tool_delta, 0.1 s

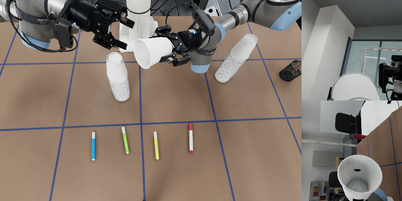R -44 365 368, 93 30 -23, -31 95 1, 88. L 31 388 344, -81 -26 -53, -50 -17 85, 71. Camera 825, 4 91 41, 100 -5 0

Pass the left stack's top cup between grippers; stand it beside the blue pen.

R502500506500500500500 L500500500500500500501
